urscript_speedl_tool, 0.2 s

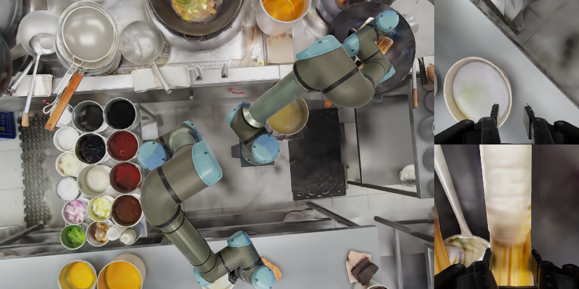R 716 1285 546, 13 98 13, -71 0 71, 48. L 119 1196 -472, -21 95 -23, 63 31 72, 34. Camera 1470, 4 100 4, 100 -4 0

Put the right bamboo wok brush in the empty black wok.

speedl(in_tool([-0.001, -0.003, -0.026, 0.00, 0.00, 0.00]), a=5) # right
rq_move(53) # right
speedl(in_tool([0.000, 0.000, 0.000, 0.00, 0.00, 0.00]), a=5) # left
rq_move(156) # left
